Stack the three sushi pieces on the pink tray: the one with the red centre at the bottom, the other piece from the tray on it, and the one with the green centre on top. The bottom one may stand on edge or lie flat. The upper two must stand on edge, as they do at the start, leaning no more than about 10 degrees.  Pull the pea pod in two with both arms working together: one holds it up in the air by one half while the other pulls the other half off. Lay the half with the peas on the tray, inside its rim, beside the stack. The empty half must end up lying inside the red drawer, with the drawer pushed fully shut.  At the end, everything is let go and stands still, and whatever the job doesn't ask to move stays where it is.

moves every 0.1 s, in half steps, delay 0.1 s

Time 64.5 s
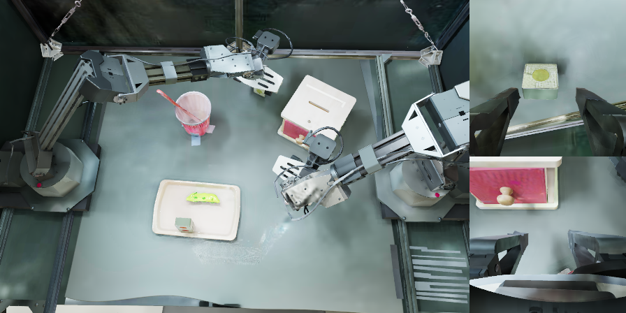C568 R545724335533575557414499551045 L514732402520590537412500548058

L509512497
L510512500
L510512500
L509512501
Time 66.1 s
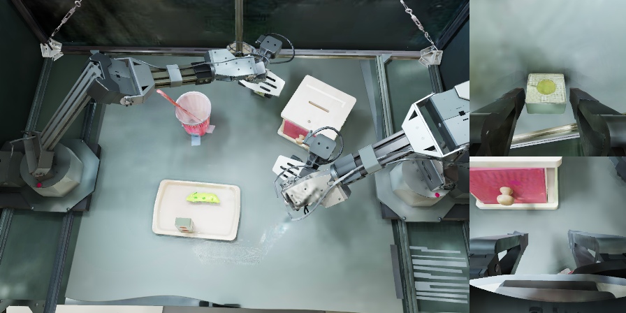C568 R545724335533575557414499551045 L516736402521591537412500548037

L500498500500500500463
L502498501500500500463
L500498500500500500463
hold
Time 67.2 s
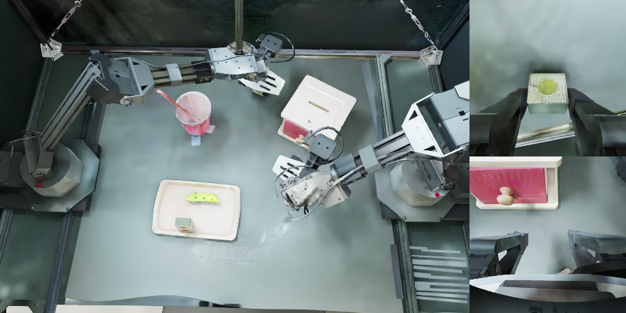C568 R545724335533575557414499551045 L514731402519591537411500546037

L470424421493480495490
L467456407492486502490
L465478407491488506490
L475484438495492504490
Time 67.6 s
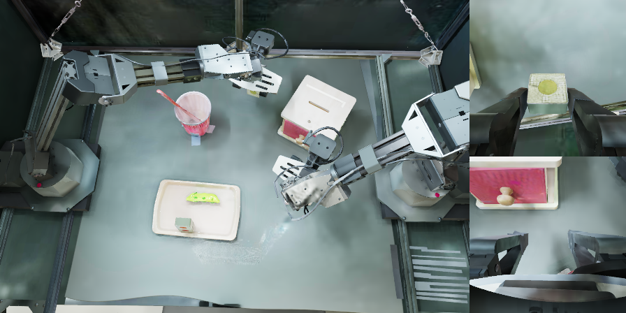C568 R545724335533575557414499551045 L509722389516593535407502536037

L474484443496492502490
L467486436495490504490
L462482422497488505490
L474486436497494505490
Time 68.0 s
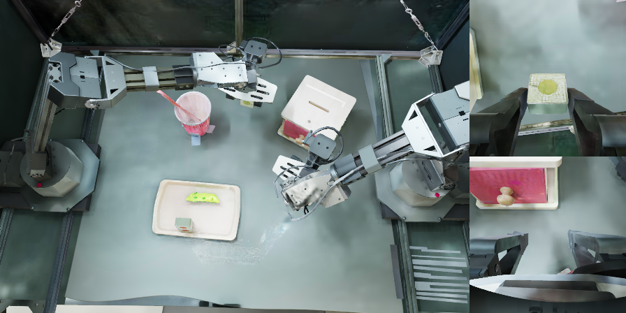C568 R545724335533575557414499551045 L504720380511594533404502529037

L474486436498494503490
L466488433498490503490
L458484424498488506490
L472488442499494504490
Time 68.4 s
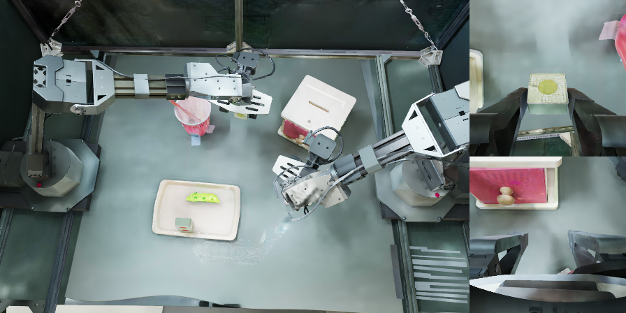C568 R545724335533575557414499551045 L500717369508594532403500523037

L472490439499496504490
L464490436499492504490
L458486424499490504490
L469492439499496504490
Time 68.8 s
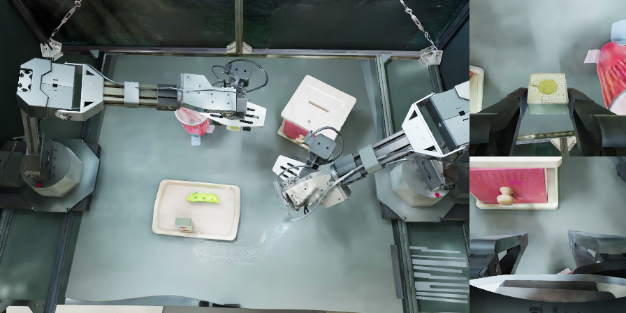C568 R545724335533575557414499551045 L495715359505595532402499518037

L469492439502496504490
L461494437502492504490
L457490426502492504490
L470494442
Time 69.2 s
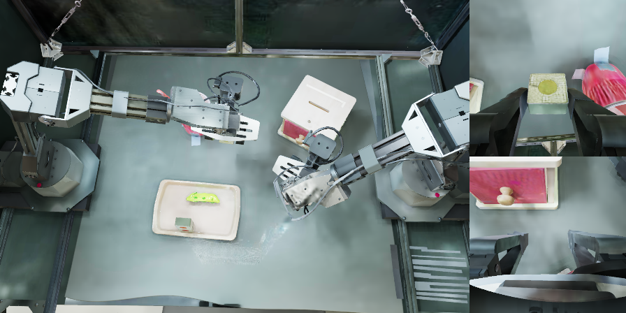C568 R545724335533575557414499551045 L491713348503595532401499514037

L468494444502498504490
L461494441504494505490
L454492426504494505490
L467496443
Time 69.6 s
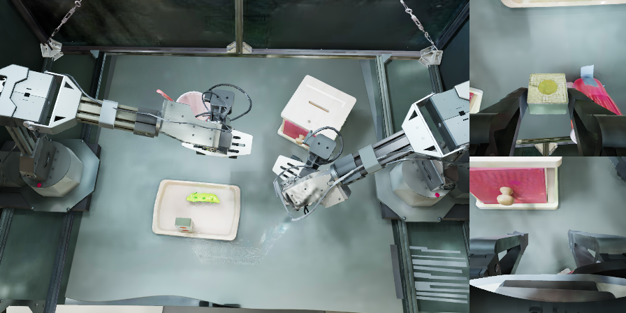C568 R545724335533575557414499551045 L486711338502594533401498511037

L467496446503498502490
L461496441505494503490
L455494428506496502490
L466496444
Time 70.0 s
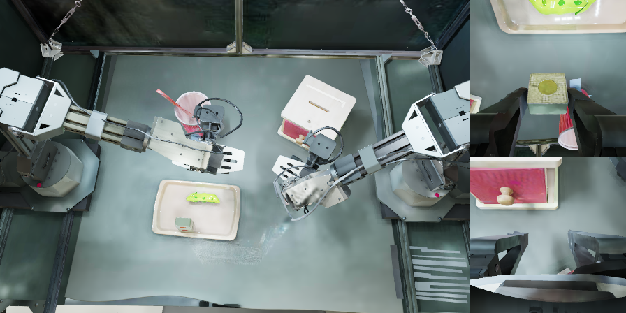C568 R545724335533575557414499551045 L481709328502594535400498509037

L465496449
L460496445506496502490
L454494429506496502490
L464500446
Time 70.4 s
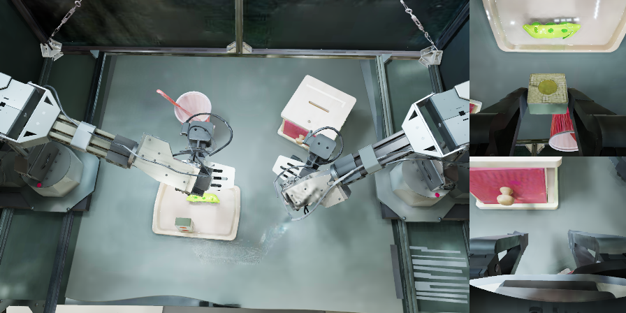C568 R545724335533575557414499551045 L477707318503593537400500507037

L465498449504500501490
L462496447506496499490
L457496436507498500490
L463500448506502502490
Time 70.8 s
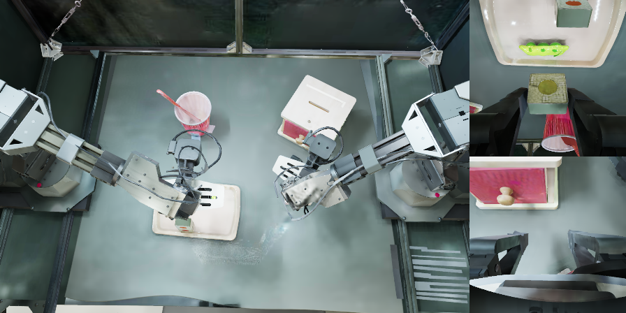C568 R545724335533575557414499551045 L472705308504592538400502506037

L470506459506500502490
L475510470506498502490
L476514471506498502490
L478516472508500503490
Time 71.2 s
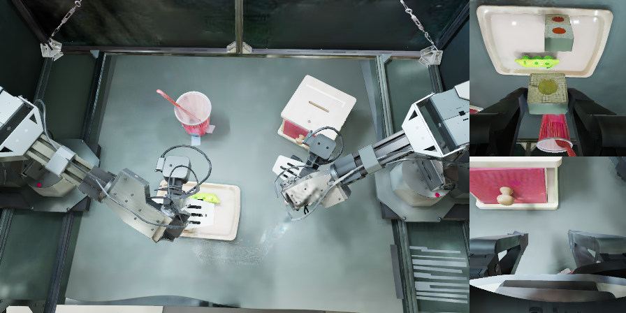C568 R545724335533575557414499551045 L469705301505592539400503506037

L479516481507500505490
L487522491507500505490
L490528498505498503490
L492532502505498503490
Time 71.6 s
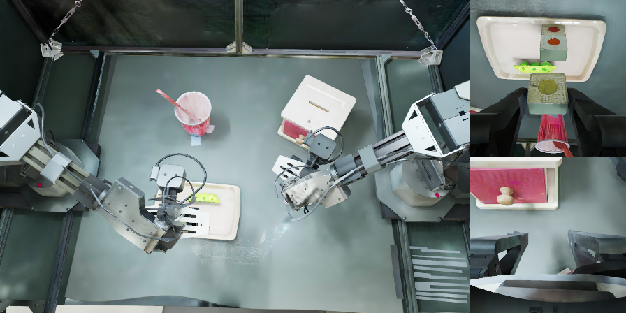C568 R545724335533575557414499551045 L468706299506591540400504506037

L489534502505500506490
L489534502505500506490
L489530502505500506490
L489524502505500506490
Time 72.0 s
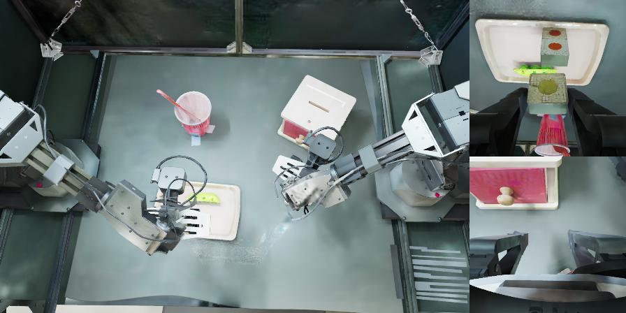C568 R545724335533575557414499551045 L468708298506591540400504506037

L488522504505500506490
L489518502504500505490
L489518502504500505490
L487518501505500506490
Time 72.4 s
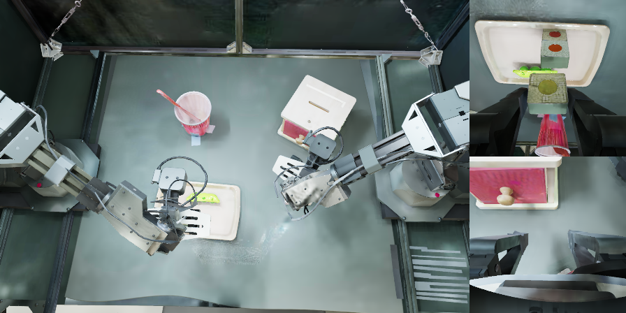C568 R545724335533575557414499551045 L467709299505591540400503506037

L490514500
L492508502
L496504502
hold
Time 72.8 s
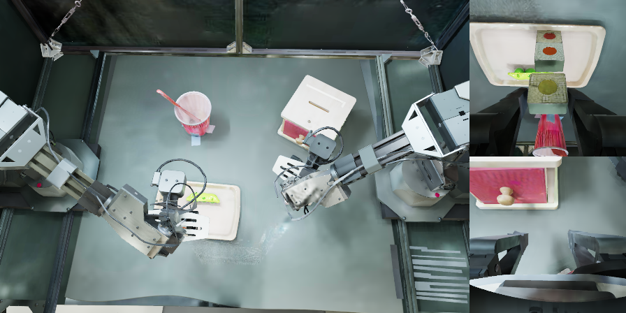C568 R545724335533575557414499551045 L466711299504591542400501506037

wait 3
L502508501
L502514501
L502512501
L502512501
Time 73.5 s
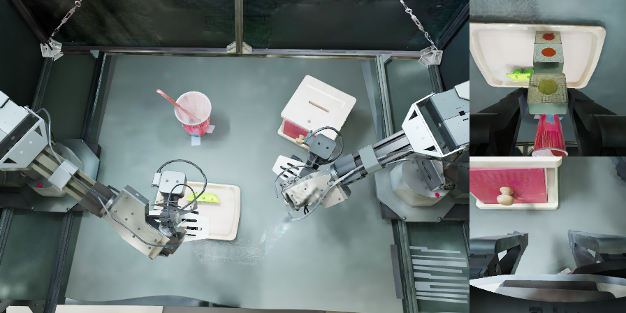C568 R545724335533575557414499551045 L466712299503591542400501506037

L502514501
L502514501
L502514501
L503514499
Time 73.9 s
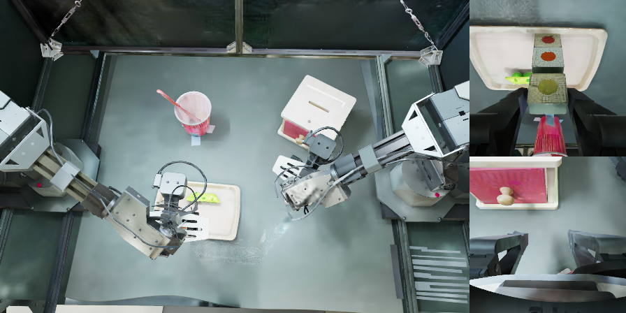C568 R545724335533575557414499551045 L466715299503591542400501507037

L503514499
L502508501
L502504501
hold
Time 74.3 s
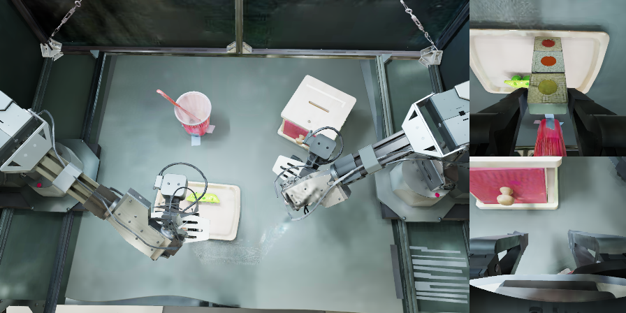C568 R545724335533575557414499551045 L466716299503591542400501507037

hold
L502502501498500499514
L502502501498500499514
L500500500498498499513
hold
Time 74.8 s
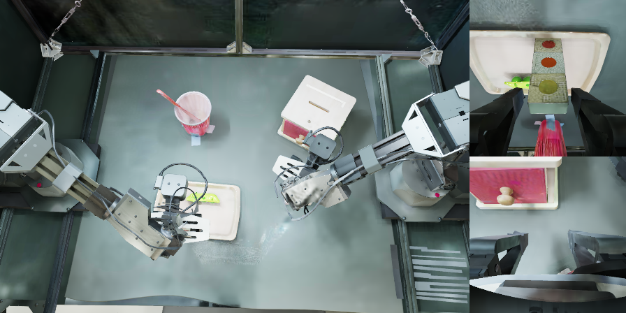C568 R545724335533575557414499551045 L466717299504591542400501507050

hold
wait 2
L500476490
L498452479
L478432465498500496500
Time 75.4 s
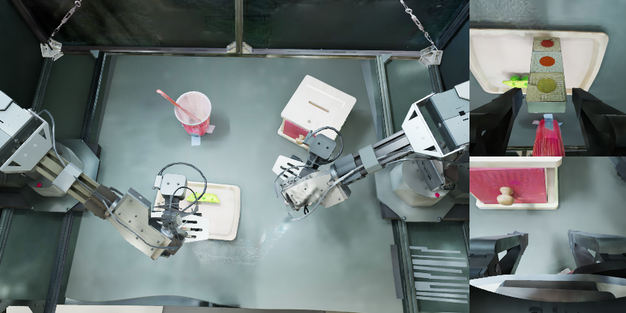C568 R545724335533575557414499551045 L465715299502590543400500505050

L458424451494502491500
L450442456495504494500
L457466470
L463484484
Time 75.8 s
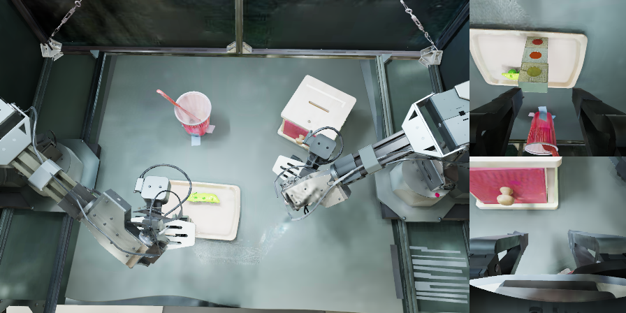C568 R545724335533575557414499551045 L459705293505591541400503505050

L470490491502500501500
L474492489
L482494490
L484494491
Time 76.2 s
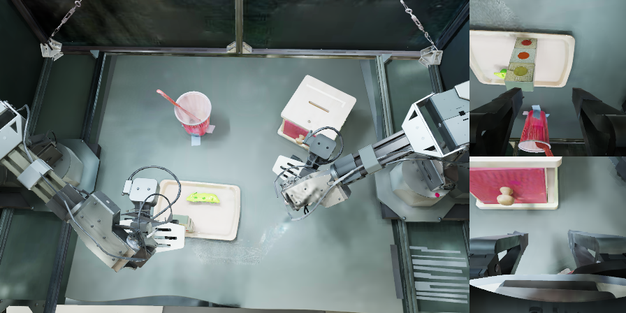C568 R545724335533575557414499551045 L455704292504591542400502505050

L483494493
L480494491502504501500
L480494491
L482494490
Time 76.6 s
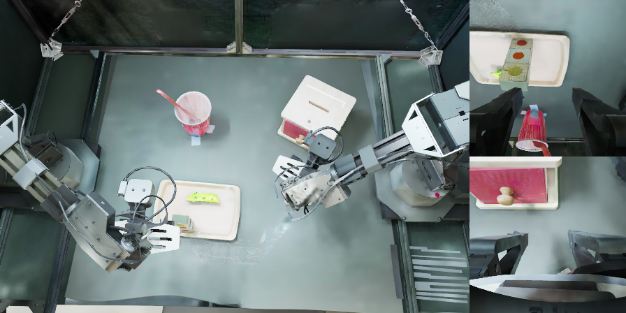C568 R545724335533575557414499551045 L452704291504591542400502505050

L489494492
L493496495
L495496497
L496498495
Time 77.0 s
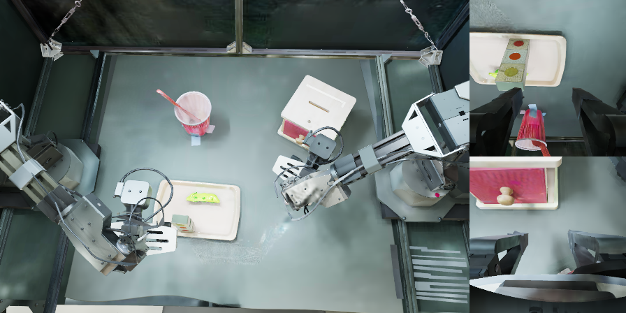C568 R545724335533575557414499551045 L452704291504591542400502506050

L496498495
L497498498
hold
hold
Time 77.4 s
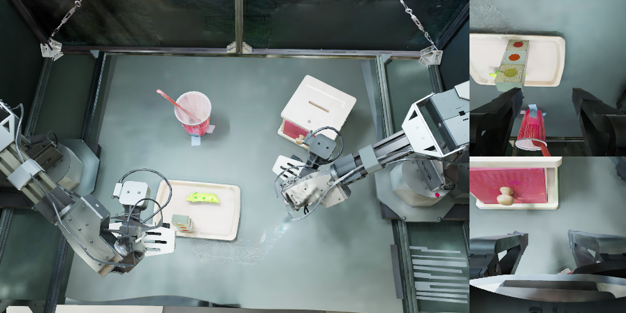C568 R545724335533575557414499551045 L451703291504591542400502506050

hold
hold
hold
hold
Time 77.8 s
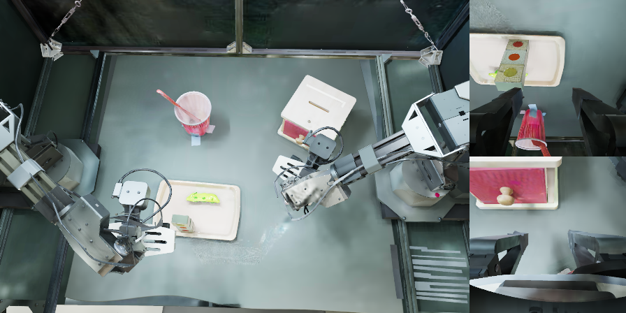C568 R545724335533575557414499551045 L451703291504591542400502506050

hold
hold
hold
hold
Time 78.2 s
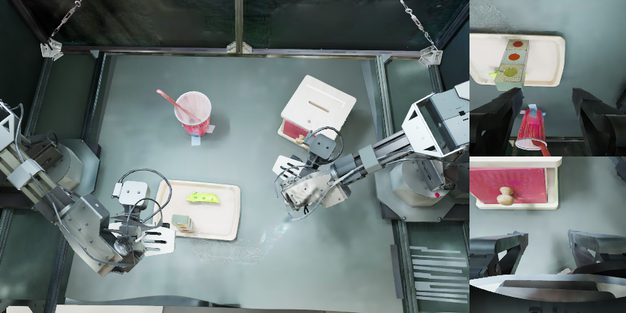C568 R545724335533575557414499551045 L451703291504591542400502506050

hold
hold
hold
hold
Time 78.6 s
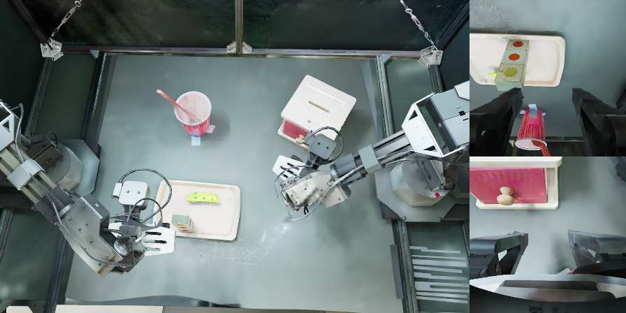C568 R545724335533575557414499551045 L451703291504591542400502506050

done
